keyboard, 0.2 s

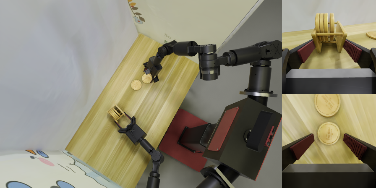R 47 1450 440, -19 98 -10, -51 0 86, 85. L -144 1439 156, -64 38 67, 72 0 69, 75. Camera 1478, 0 98 21, 100 0 0

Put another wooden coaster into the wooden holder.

R> d2 f11 w2 L> x6
